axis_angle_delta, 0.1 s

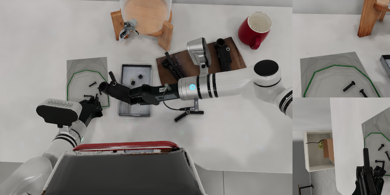R 303 23 142, -2 92 -40, -10 -40 -91, 30. L 333 144 28, 73 -18 -66, -18 -98 7, 7. Camera 105 -15 796, 29 0 -96, -1 -100 0

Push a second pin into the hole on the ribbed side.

right position: 0.0 0.0 0.0; rotation: 0.38 0.66 -0.65 0.1; gripper: 0.0
left position: -0.8 -0.1 3.0; rotation: -0.55 -0.30 -0.78 5.2; gripper: 0.0
